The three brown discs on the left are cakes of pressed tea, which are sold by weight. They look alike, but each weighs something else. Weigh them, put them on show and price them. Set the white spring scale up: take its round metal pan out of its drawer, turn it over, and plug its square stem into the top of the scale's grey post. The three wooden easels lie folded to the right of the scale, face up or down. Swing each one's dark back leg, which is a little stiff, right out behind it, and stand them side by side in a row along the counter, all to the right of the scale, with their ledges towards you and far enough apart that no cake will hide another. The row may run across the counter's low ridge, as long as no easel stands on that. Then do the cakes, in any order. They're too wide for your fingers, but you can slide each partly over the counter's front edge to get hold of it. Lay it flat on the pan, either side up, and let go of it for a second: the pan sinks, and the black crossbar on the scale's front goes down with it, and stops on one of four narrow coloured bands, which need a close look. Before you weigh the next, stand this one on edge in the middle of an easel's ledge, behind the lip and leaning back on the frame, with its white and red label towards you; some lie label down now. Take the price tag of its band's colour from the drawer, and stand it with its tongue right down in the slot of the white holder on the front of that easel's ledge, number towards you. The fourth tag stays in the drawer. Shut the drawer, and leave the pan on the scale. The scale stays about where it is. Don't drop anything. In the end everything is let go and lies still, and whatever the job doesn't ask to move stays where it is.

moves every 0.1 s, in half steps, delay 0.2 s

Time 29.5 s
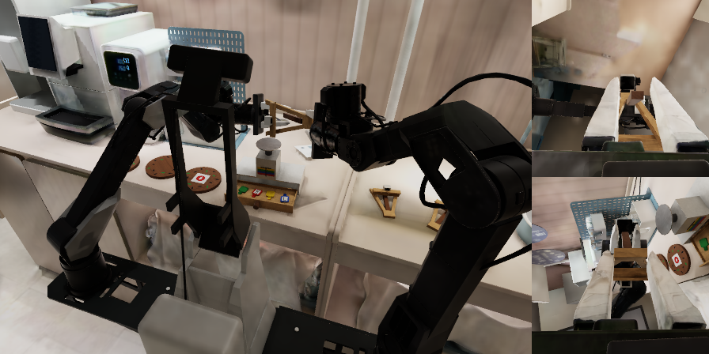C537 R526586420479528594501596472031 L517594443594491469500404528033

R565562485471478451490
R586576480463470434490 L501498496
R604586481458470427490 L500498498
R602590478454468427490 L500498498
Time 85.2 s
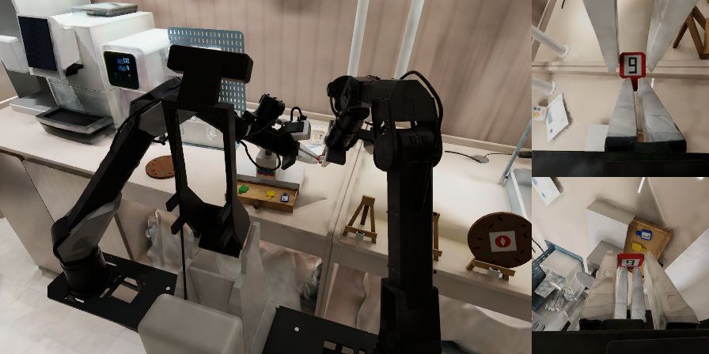C537 R541621432484587546487544411025 L537621432586550510485544411009

R500502500500498500495
R500500500498500500505 L502498500500500500516
L502500500500500500516
L500502500500500500511
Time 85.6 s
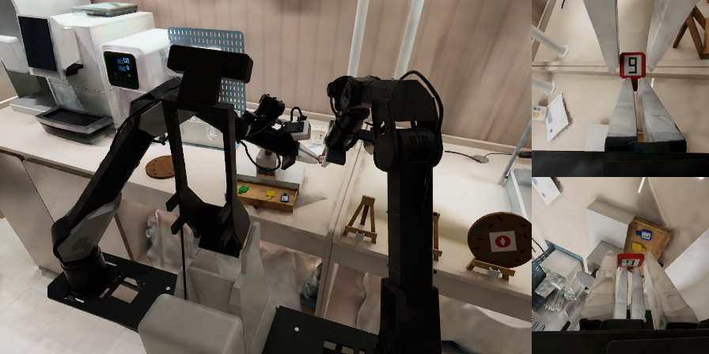C537 R541621432484587546487544411025 L537621432586550510485544411011

hold
hold
hold
hold
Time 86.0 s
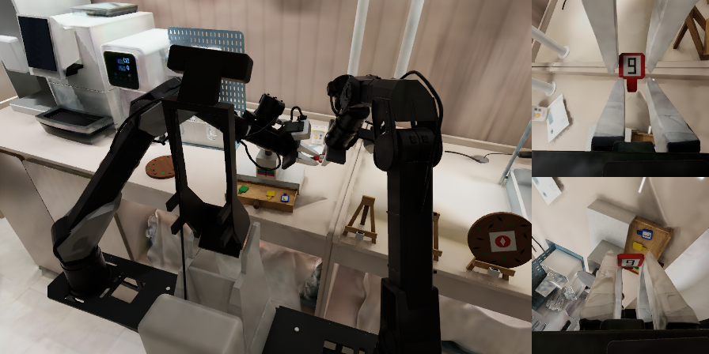C537 R541621432484587546487544411025 L537620432586549510485544411024

L476492497
L454480495498498502500
R520500487501492494500 L407484517491482505505
R540500474502486488500 L375496536483466508505
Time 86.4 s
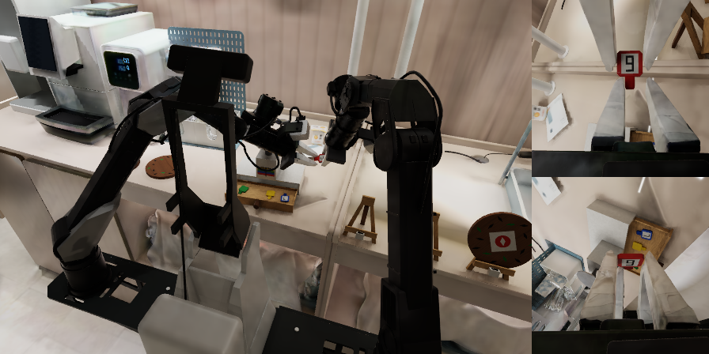C537 R541621432484587546487544411025 L535620431586550510485544411024

R578502447501480478500 L355516552478454511508
R605496432504474470500 L353522555478452513506
R623500419505472466500 L354526560476452513508
R627504415505470464500 L355526564476452511506
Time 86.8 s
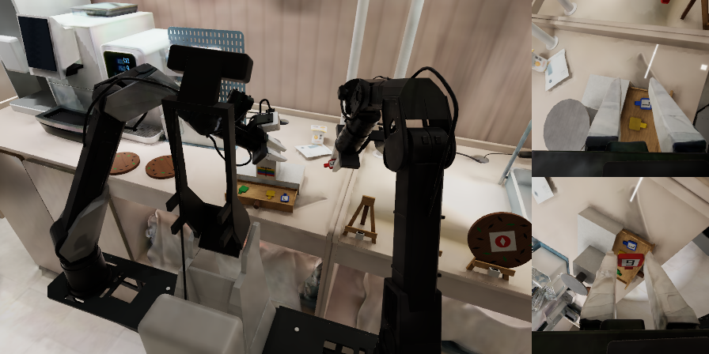C537 R550622426487589544506545411025 L512620438580556522503532405031

R626510413503470464500 L359534568476452513508
R626512413503470464500 L360538571476452513506
R624518413503472466500 L363540577476452513508
R624522413503472466500 L367544582476452513506
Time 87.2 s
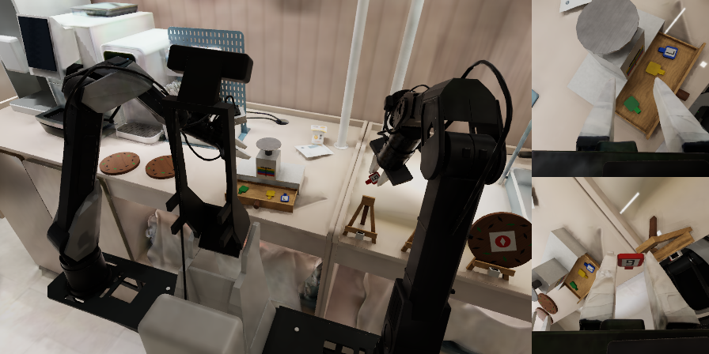C537 R573622411500589546540542418025 L486626451566566535532518407041

R622530413503472466500 L372548587476452513508
R622532415505472466500 L378552591476452513505
R622538413503474466500 L381556594476454511507
R622540413503474466500 L383558596478456511505
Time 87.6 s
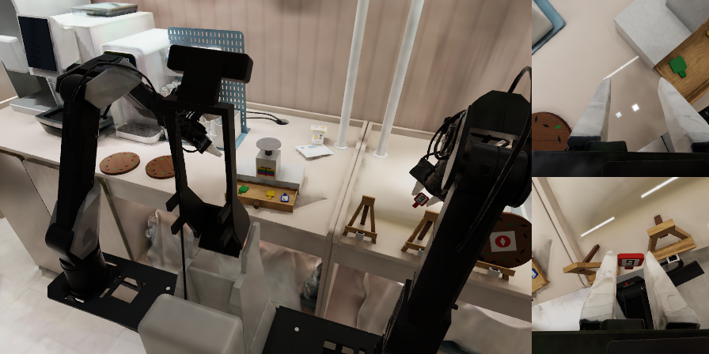C537 R597627395510586549569530434025 L461634466548577542558507419050

R620544414503474468500 L387562599478456511508
R620548414505474468500 L391562599476456511506
R606556426502480474500 L395560598478458509507
R592560441501484478500 L399558596480460509505
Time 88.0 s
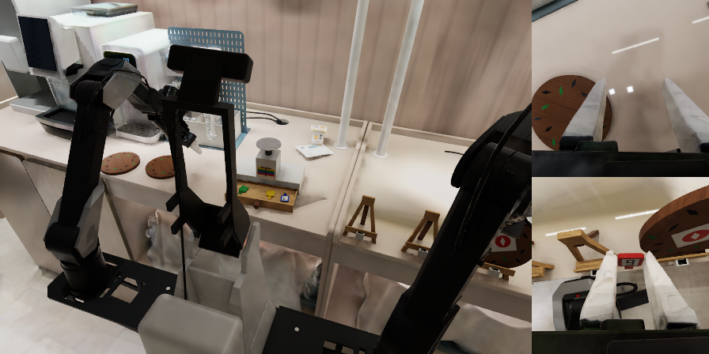C537 R620633380519581556588511454025 L440644484530586541579501439059

R554558478502490488500 L425546574485470508500
R526556502 L448534553489480504500
R505534509 L476516527495490503500
R499512504 L490506511
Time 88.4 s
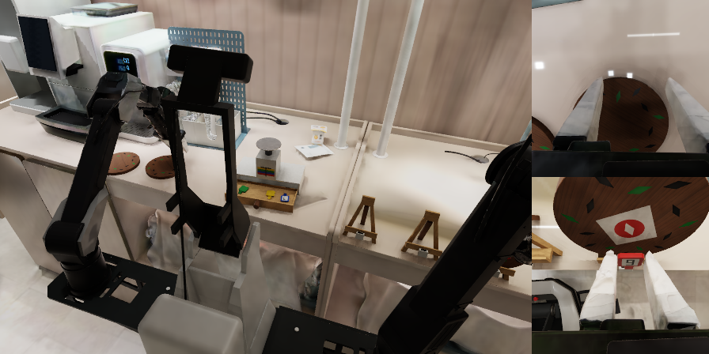C537 R636643372524577559593499464025 L423654500516592535591500460064

hold
hold
hold
hold
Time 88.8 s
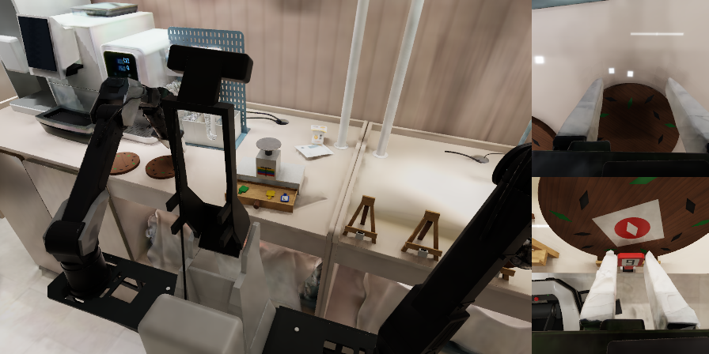C537 R636647373522578559593500464025 L421655503514593535592500462064

hold
hold
hold
R498512498 L502518502
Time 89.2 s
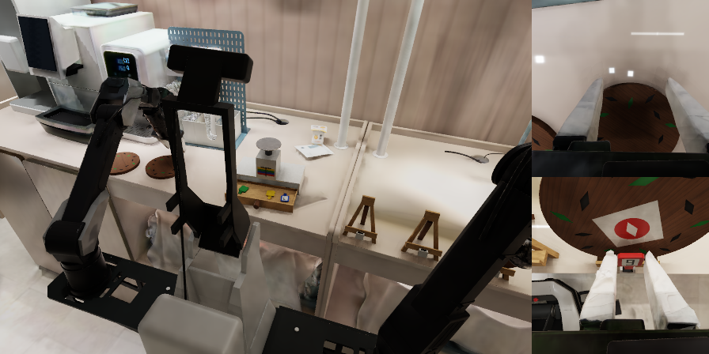C537 R636647373523577559593500464025 L421655503514593535593500462064

R497524495502502500500 L501536504
R495530493 L502548502
R493534491 L502556500
R497520493 L495538479
R497510495 L487518462
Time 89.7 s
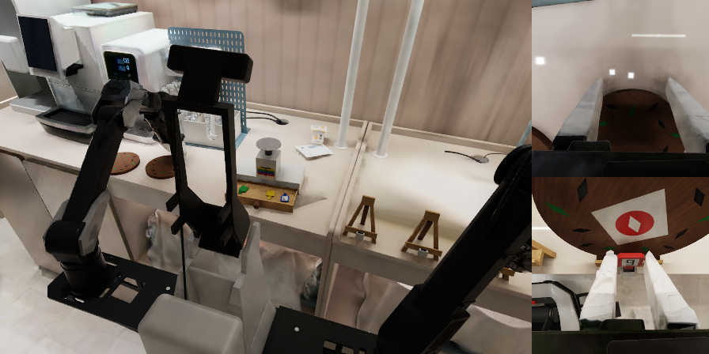C537 R635650372524576560593499463025 L421660504514592536593501463064

R496508497498500502518 L477504436
R498506498498500500518 L472504425
R498504498500500500512 L466506416
L466506416
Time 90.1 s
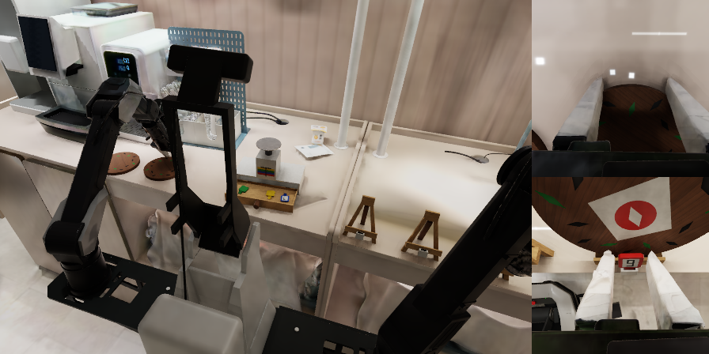C537 R635651372524576560593499463035 L419663497514592537593501462064

R496488489 L469506421
R491472478 L472508427
R490462472 L483510453
R492460473 L492512475
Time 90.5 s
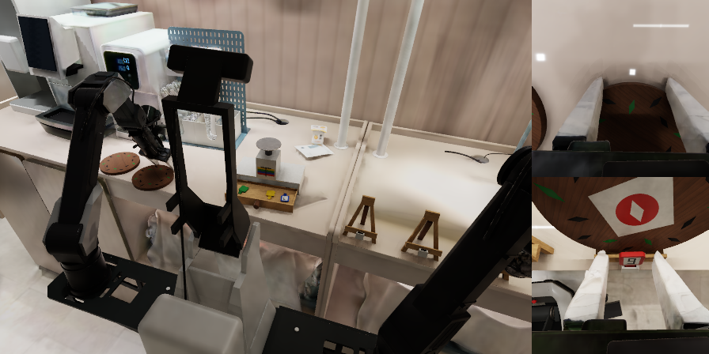C537 R634651370524577559593500463042 L413662484514592538593502462065

R494476483 L501486496
R501488492 L504460503
R502496500 L485446467508538499500
L463440436524574499500
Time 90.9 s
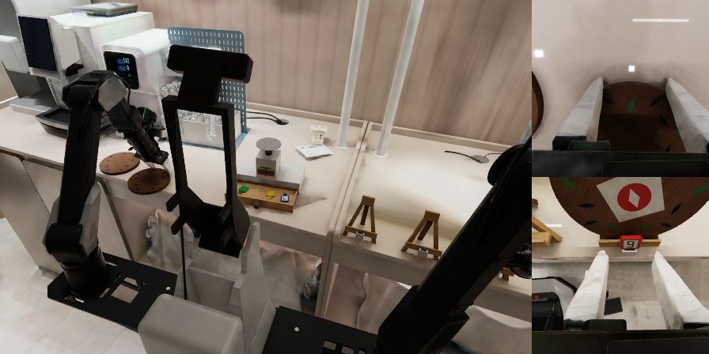C537 R632645366524577559593500463042 L412661479513593535593501463065

L439460402534580503494
L438478400542580504494
L445494409551578507493
L449502422559574509500
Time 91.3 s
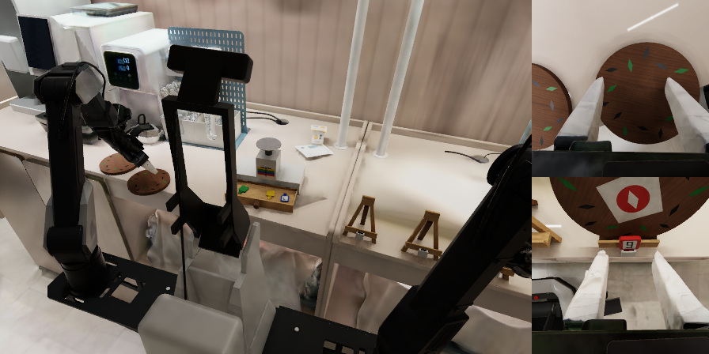C537 R633645366524577560593499463042 L406652467531586541561515422062

L456516439568570516493
L460526454576564519495
L470542467581556524493
L473550476583550526500
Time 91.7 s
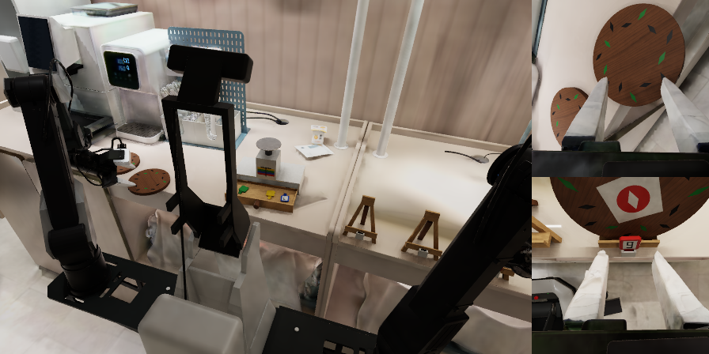C537 R632645366524577560593500463042 L398651455550567555508559420054

L484544484564534521500
L487536490542518514500
L495518495523510507500
L499510496506502501500
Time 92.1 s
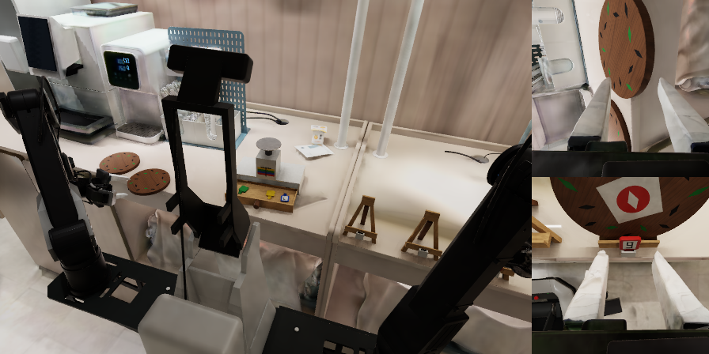C537 R633645366524576560593500463042 L393658451560545566474589463049

hold
hold
hold
hold
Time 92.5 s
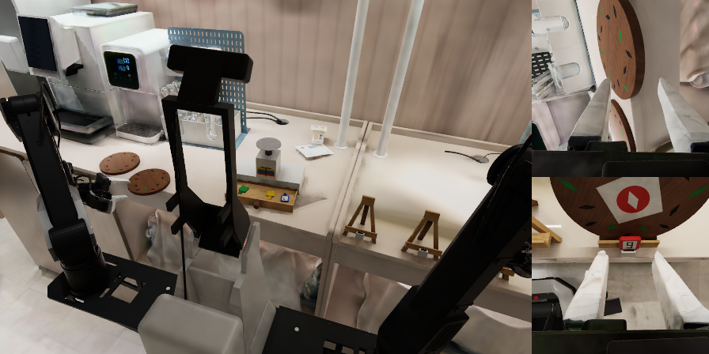C537 R633645366524576560593499463042 L393660451560542568471591469049

L510508512
L521516521
L535524525
L537526526
L526518516500504502473
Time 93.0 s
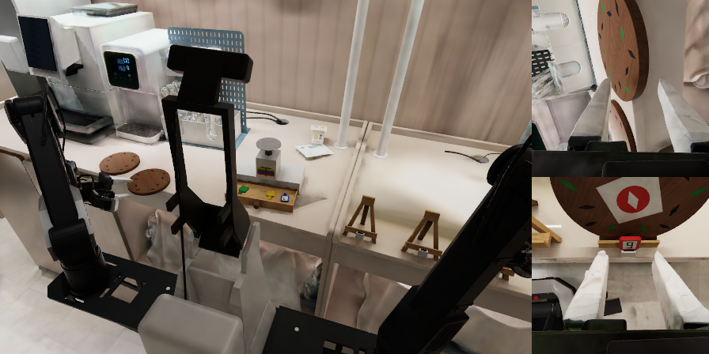C537 R633645366524576560593499463042 L395661454560541569472591470049

L514510504500502502473
L502502500500500500484
hold
hold
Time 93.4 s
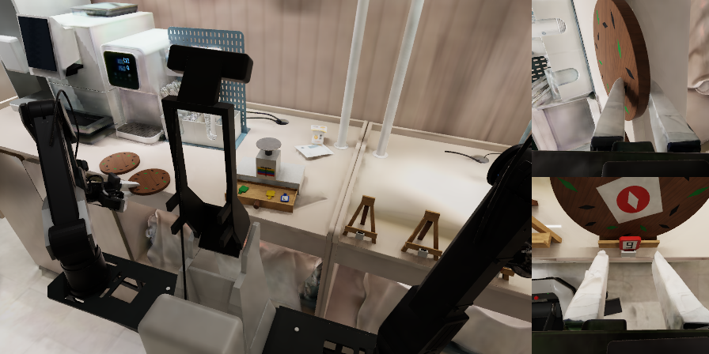C537 R633645366524576560593499463042 L399664456560542568471591470023

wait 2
L502484500498500500493
L502468500498500500494
L503452505500500500487
L505448509502500502488
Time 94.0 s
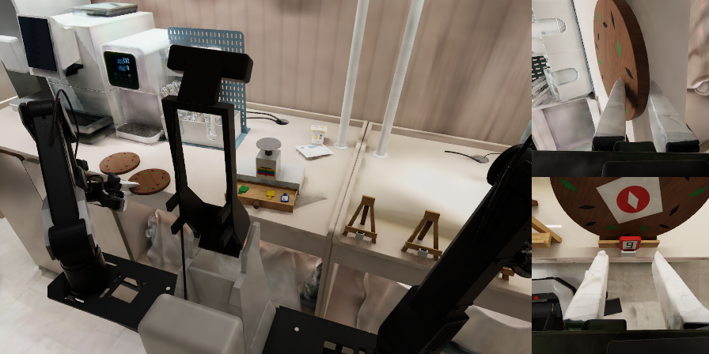C537 R633645366524576560593499463042 L399663456561542568472591469022

L508450511502500502483
L510456512500500502485
L507450507500500500488
L506442503500502500490
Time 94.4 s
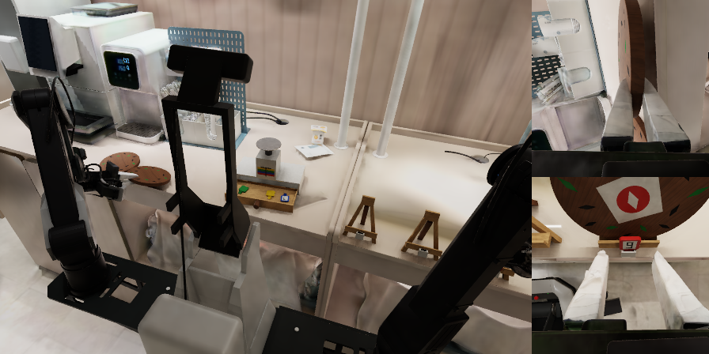C537 R633645366524576560593499463042 L400653457561541568472591470012

L542416504505512497490
L579396510509522493490
L616392511512532490490
L624396510514534488490
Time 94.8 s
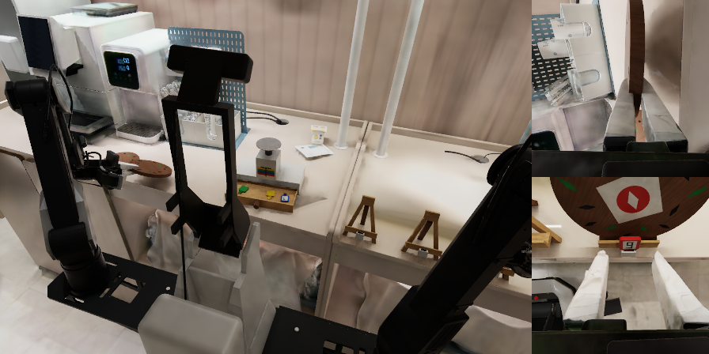C537 R633645366524576560593499463042 L405643457564542565473591468011

L630404509514536488490
L634410507512538488490
L641420506512540486490
L645428505512540484490
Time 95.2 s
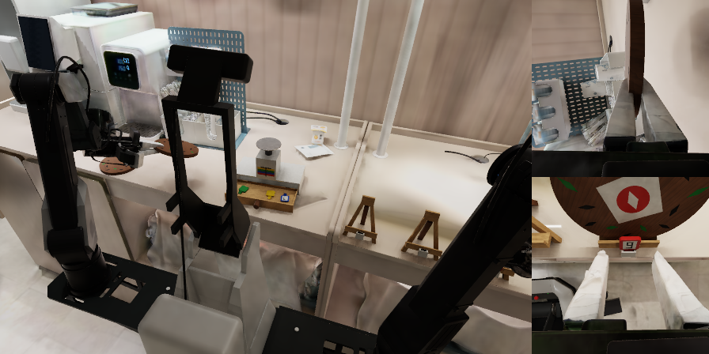C537 R633645366524576560593499463042 L428625459579533551476594477011

L649446505512540484490
L653460506512542484490
L655480504512544484490
L655490504512542484490
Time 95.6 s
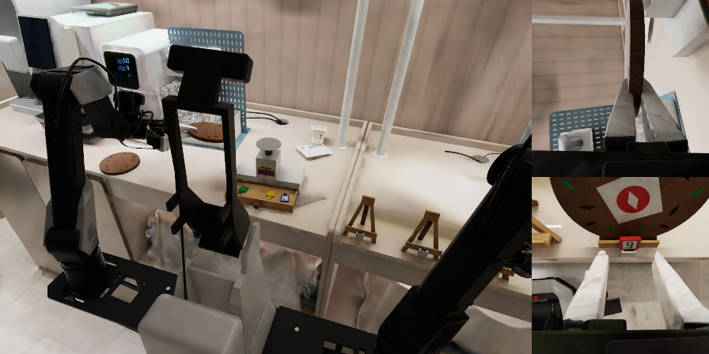C537 R633645366524576560593499463042 L455614461593521531482598488011

L651504504511540483490
L645510503511540483490
L597528502508526489490
L548540501505514493490
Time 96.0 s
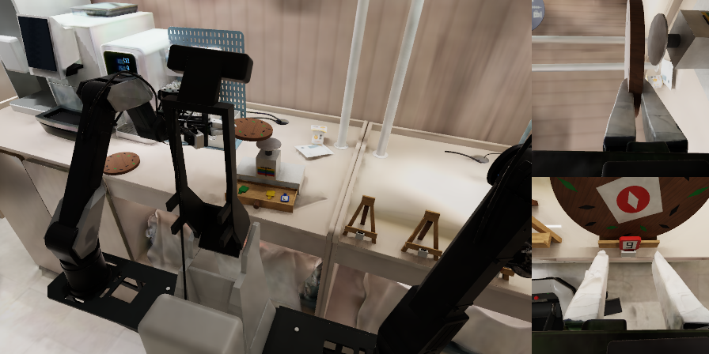C537 R633645366524576560593499463042 L484613462599510506490599497011

L514524500503504496490
L504506501
L500488500
L500488500
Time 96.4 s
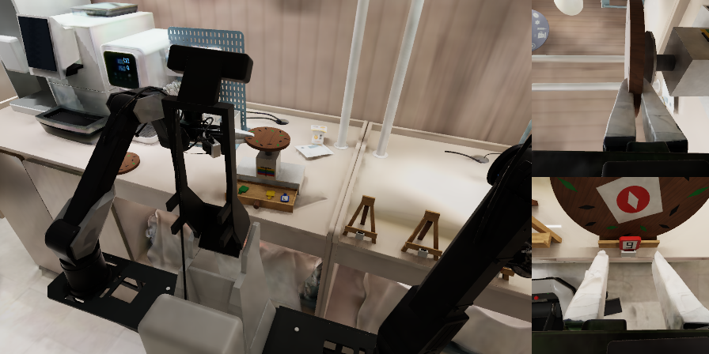C537 R633645366524576560593499463042 L493620462600506496494600498011

L500488500
L500488500
L500490500
L500494500
hold
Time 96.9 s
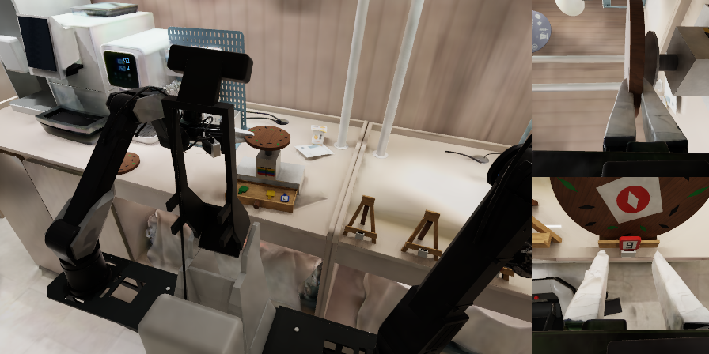C537 R633645366524576560593499463042 L493619462600506496494600500011

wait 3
L500516500
L500532502
R480494515 L500546502
R461490529500504498500 L500554502
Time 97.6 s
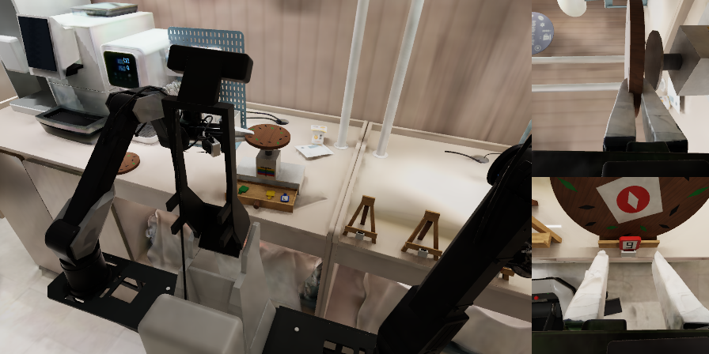C537 R633645366524576560593499463042 L493619462600505497495600502011

R418480551504502501500 L500534502498500502540
R386476562508502503500 L500518500498500502540
R361474565511500508500 L500508500498500502540
R354476560512498512500 L498508500498500502522
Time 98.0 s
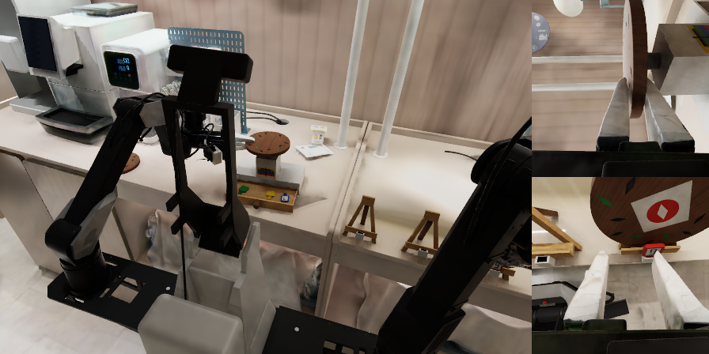C537 R623643373526576560591502459042 L493625462600505497495600501028

R353476555514498516500 L470506500498500502509
R353478555515496520500 L441506502
R351478555517496525500 L424502507
R351480553516498527500 L426500507
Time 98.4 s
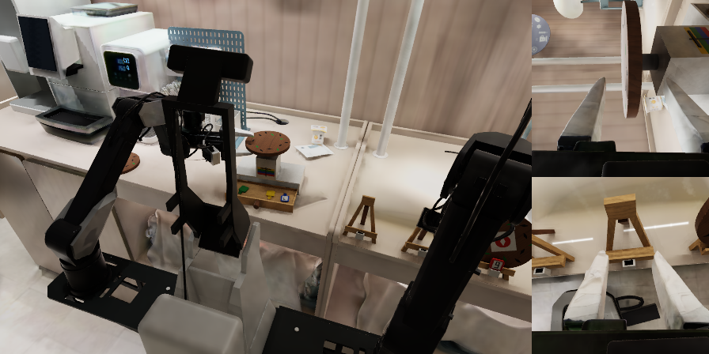C537 R597638385520572566589515456042 L491625462600505495495600501060

R353482555516500529500 L455500504
R350484557515502533500 L482502501
R352486561517504535500 L496504499
R353488564517506535500 L500504498
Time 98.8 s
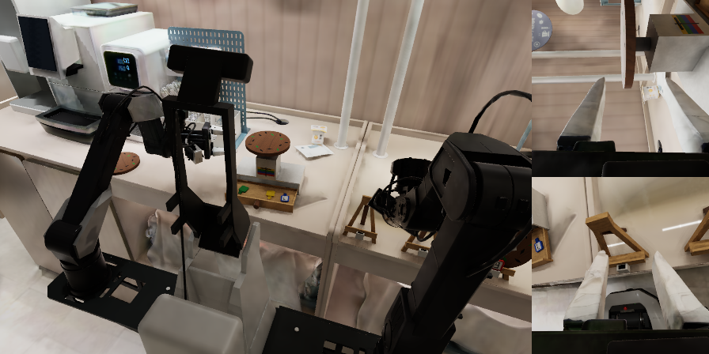C537 R569633396508567574581539456042 L480625463600505497495600501060

R355488568517510537500 L500504498
R356490570517514539500 L500504498
R360490575521520539500 L500504498
R361494577521522537500
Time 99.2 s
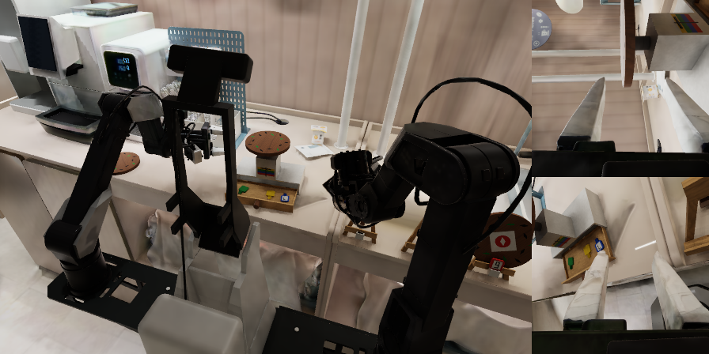C537 R543631408499559581562564454042 L479625463600505497495600501060

R363496583525526538500
R366494588529528537500
R369496592538530534500
R373496597544534533500
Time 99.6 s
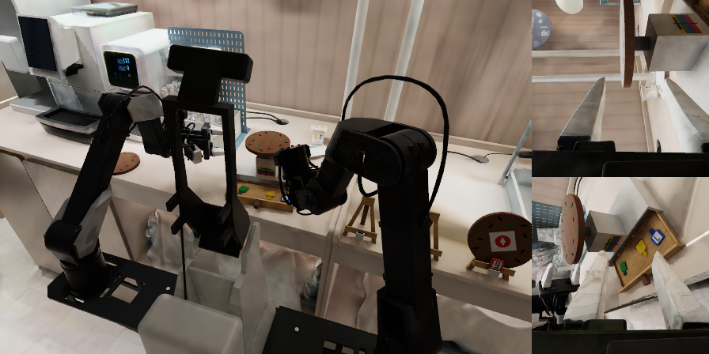C537 R518629424502545589532584457042 L479625463600506497494600501060

R382500600549532527500
R388502601553530522500
R420502577544522515500
R446506553533514509500
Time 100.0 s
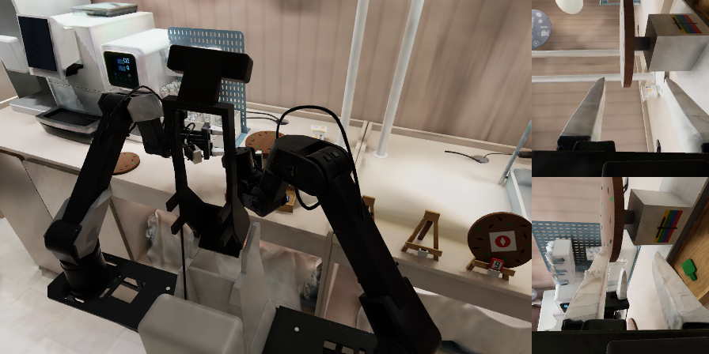C537 R496627443518517597506598481042 L479625463600506497494600501060

R476500527520506505500
R490492511509502505500
R498492502
R498496500
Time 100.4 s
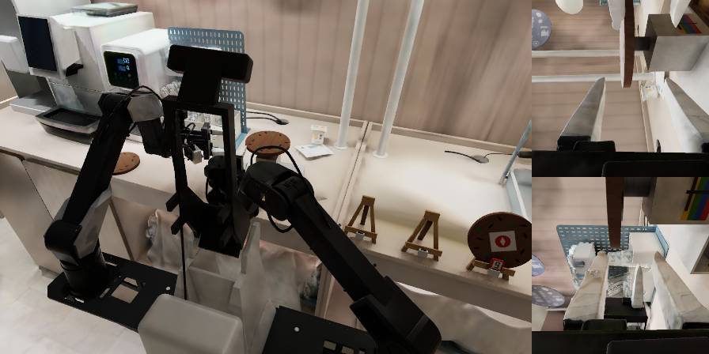C537 R487629452526500597501600500042 L479625463600506497494600501060

hold
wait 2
R504488515
R508476529
R515478553
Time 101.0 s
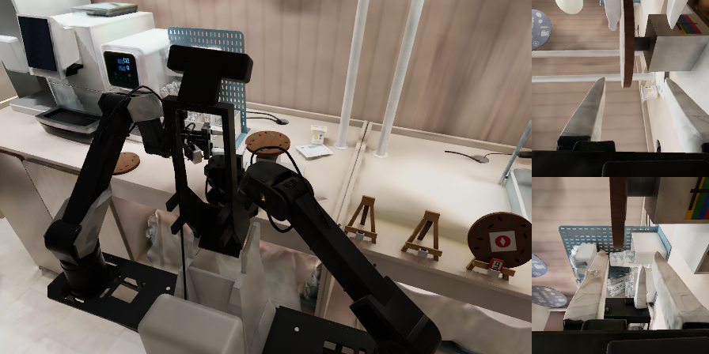C537 R487628452526500597500600500042 L479625463600506497494600501060

R522488570
R523496566
R518510555
R510508530498500500460
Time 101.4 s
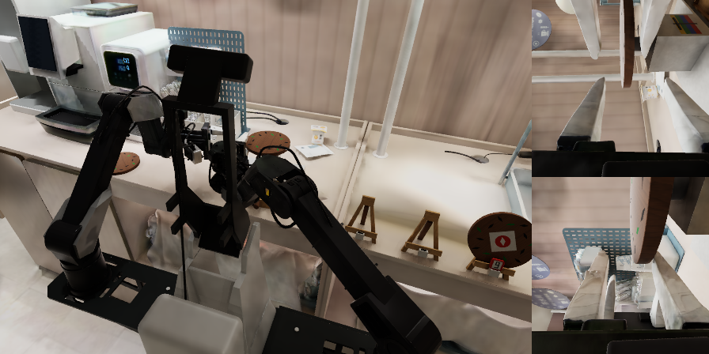C537 R489623462526499597500600501042 L479625463600506497494600501060

R504502511500500500460
R502502502500500500472
R500502502500500500490
R500502500500500500490
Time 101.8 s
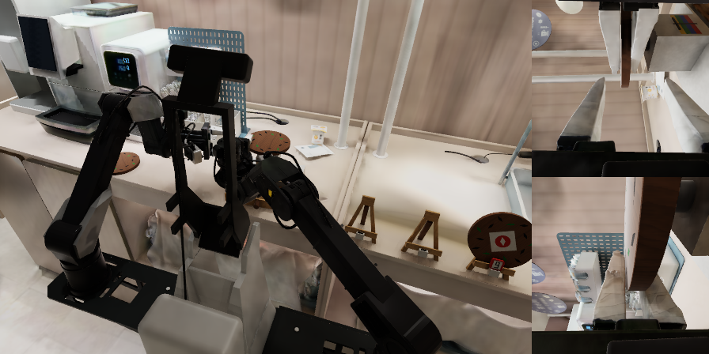C537 R491624467526500596500600500011 L479625463600506497494600501060

R500502500500500500490
R500478500 L504502488481492503500
R500454500 L505504477460486508500
R529438466485502504490 L513504453429472516495
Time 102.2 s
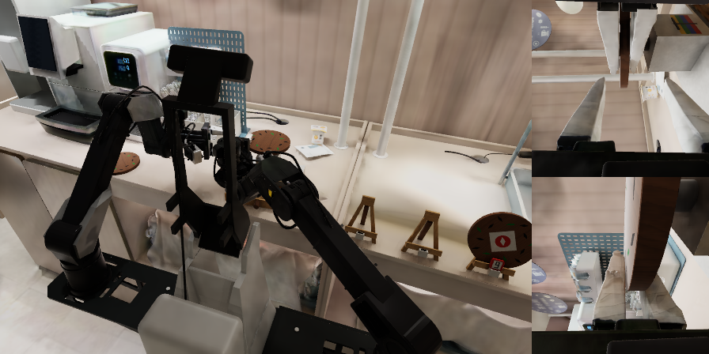C537 R491624467526500596500600500011 L479626463600506498494600498060

R560424434473504508490 L517504442406462523495
R588428406460506508490 L523508427400454524493
R598444395456508510490 L523510428401450526495
R607468392450508507490 L526516429403442524493
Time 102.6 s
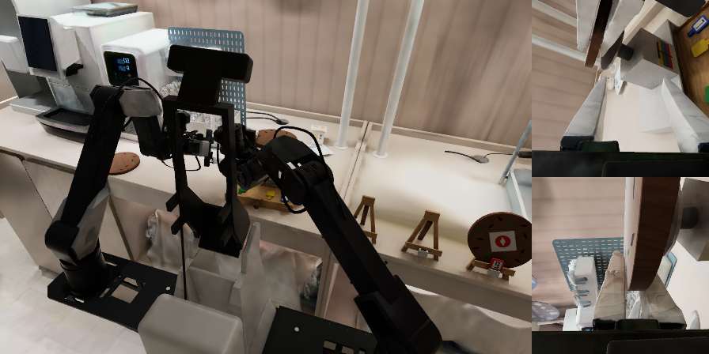C537 R497616459527515595496599486011 L482628455597521514490582444055

R609478393450508507490 L528520435407436527495
R612484395450508509490 L537528441417428526493
R614482397450508511490 L542532449425420528495
R619492402450510511490 L554538459442410524492
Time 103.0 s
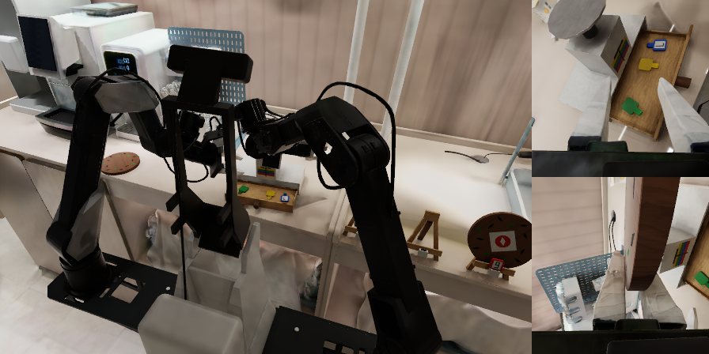C537 R516611439529547583488588454011 L486635443579554529518524405047

R621498406452510509490 L559548466452404523494
R622510411452510511490 L568566476473400518491
R624516415452510511490 L571578486491400517493
R625528419450512511490 L562568489507426509494
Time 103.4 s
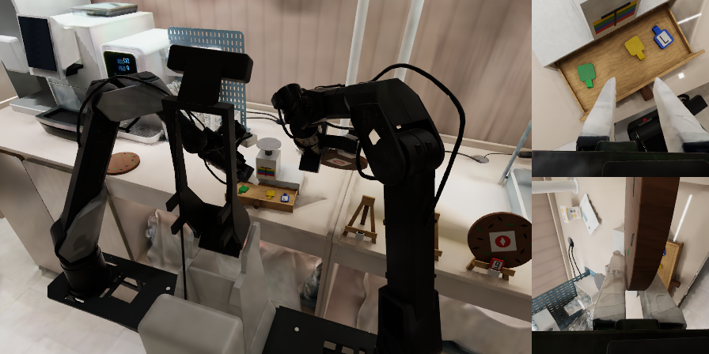C537 R538612419527576560479565427011 L493643437542579544577495436038

R624534423452512511490 L550554491513452506500
R625542429452512511490 L525526498508476501500
R625548431452512509490 L514508502
R621554435452512509490 L501498504
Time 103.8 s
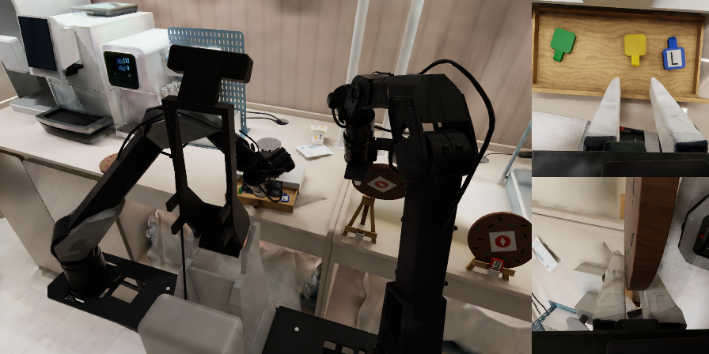C537 R561618403522593529471534411011 L503655435512580559598500480032

R616560436452512511490 L499498504
R591558469458510510490 L499498504
R565556499464508511490 L499498504
R535548523472502510490 L499498504
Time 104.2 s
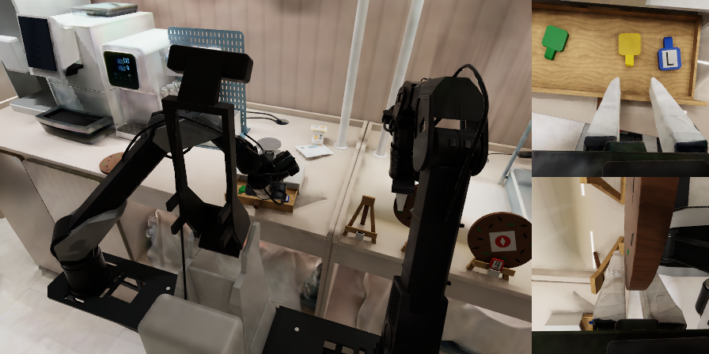C537 R583629391516599497464503407011 L504656435512579560598500481032

R520540529479502507490 L499498504
R509522520490500503490
R504506511
R502496500
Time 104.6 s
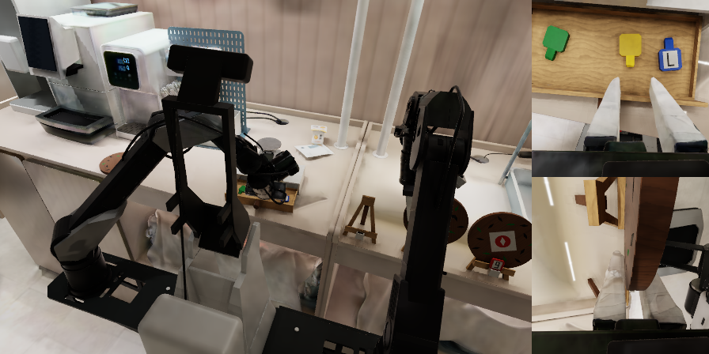C537 R590638394510597478463483409011 L504656435511579560598500481032

R500496500
R500496498
R500496498
hold
hold
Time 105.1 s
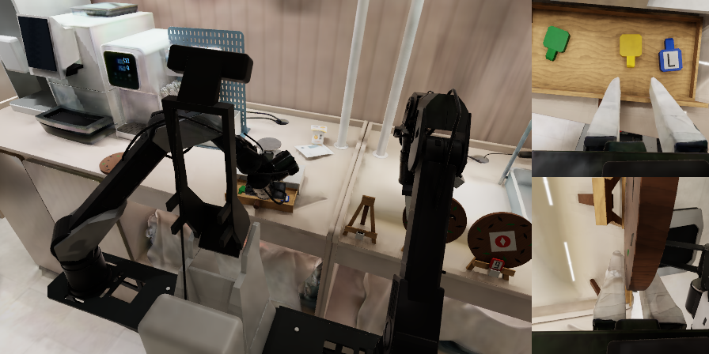C537 R590639395510597478463483409011 L504656435511579560598500481032

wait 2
R500512502495500503490 L502510512
R499526506489500504490 L504520525
R499530504492500503490 L505530533500500502493
R498532500 L503538533500500502493
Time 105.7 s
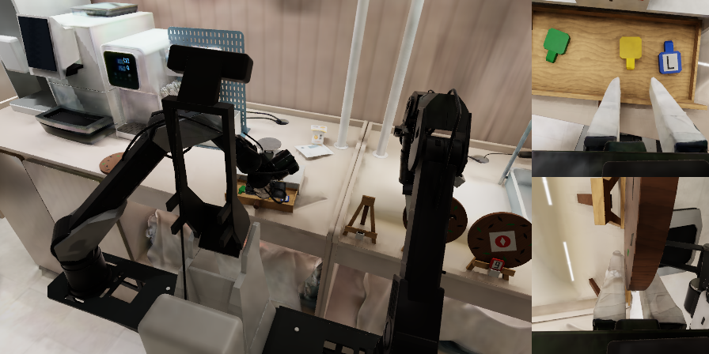C537 R590639395510597477464482409011 L504656437512579560598500481032

R498516498 L505534521
R498504500 L503530510
R501500508502500500514 L502518502498502502490
R504500513502500500506 L500510500498502502490
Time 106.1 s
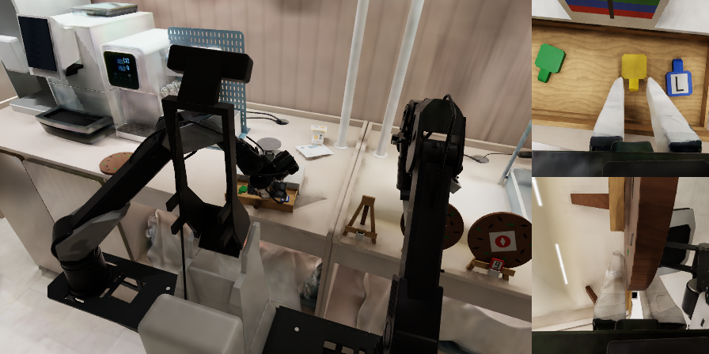C537 R590643394508596472464477410011 L505661442511579561598500482025

R506500517502500500517 L500506500500500500486
R506502515500500500511 L498506498500500502491
R503506508498500500508 L501506496
R501506504 L501506496
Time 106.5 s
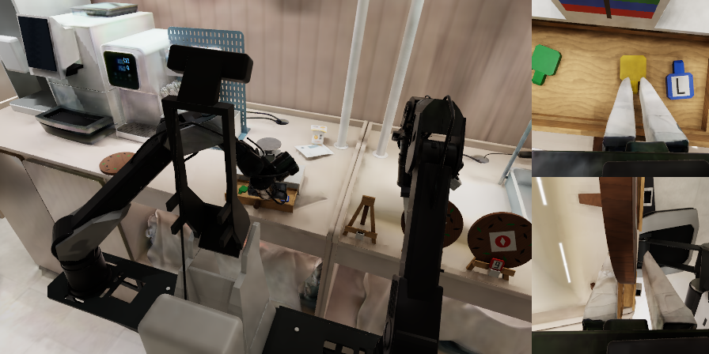C537 R590642396509596474464479409025 L505662443511579561598500482010

R499482508510500497500 L499484494
R498460516521500493500 L497458492
R481426532542502492500 L493420477486490470500
R467406544555504494500 L499386467475478436500
